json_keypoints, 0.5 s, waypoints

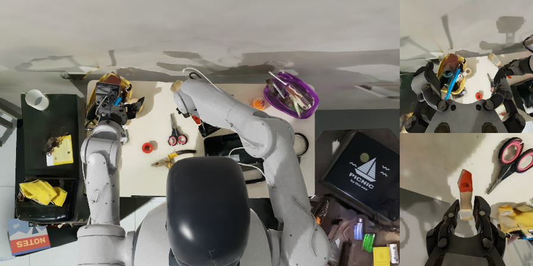R 456 34 63, 8 4 -100, -48 87 0, 32. L 457 242 247, 81 -13 -57, -14 -99 2, 121. Camera 81 5 1758, 17 0 -99, -1 -100 0
{"right": {"points": [446.6, 29.1, 182.7, 468.8, 11.4, 63.2, 443.6, 56.8, 63.1]}, "left": {"points": [359.6, 257.1, 315.1, 447.1, 172.0, 248.4, 466.9, 311.1, 245.0]}}

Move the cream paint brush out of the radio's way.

{"right": {"points": [442.5, 27.9, 183.6, 454.4, 20.3, 64.0, 450.5, 39.9, 64.0]}}
